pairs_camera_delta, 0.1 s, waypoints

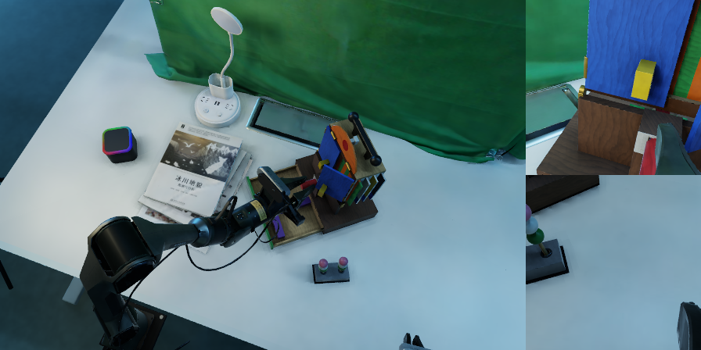R 292 329 793, 21 -45 87, 97 23 -11, 12. L 99 23 938, 81 -42 42, 58 70 -42, 24. Camera 1020, 0 -42 -91

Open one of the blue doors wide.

R: position x=-1 y=+0 z=+0 rotation rx=+0.4 ry=-0.4 rz=+0.5 grip=-1 | L: position x=-3 y=-15 z=-2 rotation rx=+4.5 ry=+2.8 rz=+11.0 grip=+1
